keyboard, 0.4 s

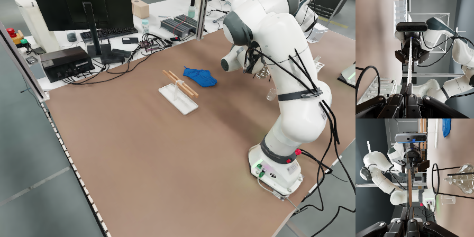R 711 584 1147, -58 0 -81, 0 100 0, 5. L 583 584 1066, 85 0 52, 0 -100 0, 3. Camera 774, 5 76 65, 100 -7 0

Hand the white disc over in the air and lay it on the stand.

R> d8 w10 z25 L> a7 f5 s6 x3
